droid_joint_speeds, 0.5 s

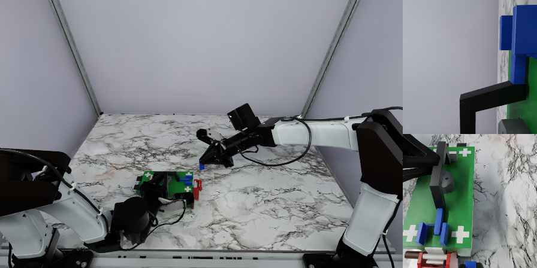R joints 42 104 73 -17 -43 -32, 265 -11 156, -8 83 -55, 100 5 -6, 7. L joints -79 102 23 74 -66 86, 211 113 140, 97 -23 -2, -2 2 -100, 9. Camera -175 -1 643, 76 0 -65, 1 -100 1

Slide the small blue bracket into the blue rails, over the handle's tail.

[0.09, -0.16, -0.36, 0.29, 0.08, 0.11, 1.00, 0.00, -0.01, 0.00, -0.03, 0.01, -0.02, 1.00]
